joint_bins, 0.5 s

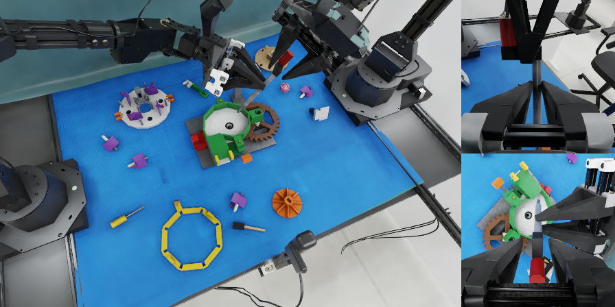R joints 11 -20 21 -13 55 -33, -30 -104 286, 8 55 -83, 66 60 46, 29. L joints 16 15 11 -90 55 94, -22 -69 254, -65 -72 -25, -76 58 30, 9. Camera -331 135 646, 42 -20 -89, -39 -92 2

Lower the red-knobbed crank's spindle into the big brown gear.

128 128 128 129 128 128 0 128 128 128 128 128 128 0
